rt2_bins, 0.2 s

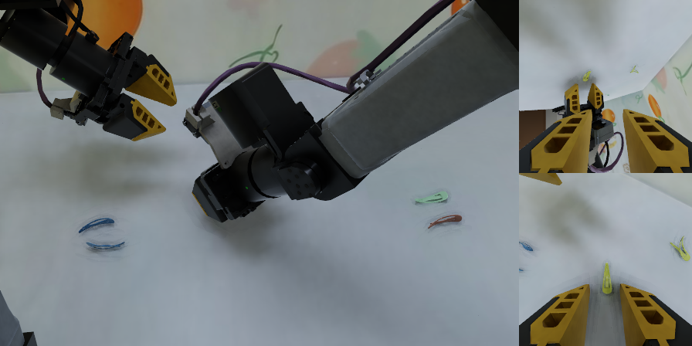R 302 53 29, 51 43 -75, 64 -77 -1, 35. L 363 123 103, -6 -73 -68, 92 -30 24, 35. Camera -113 36 530, 65 -5 -76, -7 -100 0

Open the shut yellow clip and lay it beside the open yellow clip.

0 128 128 126 128 128 128 158 128 128 128 128 128 128 157
